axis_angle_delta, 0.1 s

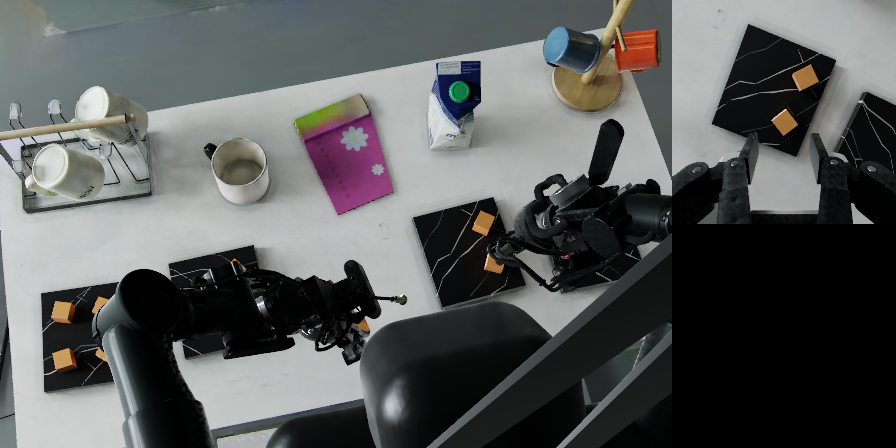R 373 -251 147, 23 12 -97, 45 -89 0, 47. L 296 5 71, 8 -40 -91, -98 -19 0, 29. Camera -71 105 1452, 37 -6 -93, -17 -98 0

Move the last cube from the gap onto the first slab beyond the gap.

right position: 0.0 0.0 0.0; rotation: 0.05 0.21 0.98 0.1; gripper: 4.7
left position: 0.1 0.2 0.0; rotation: -0.23 0.09 0.97 0.4; gripper: 1.4
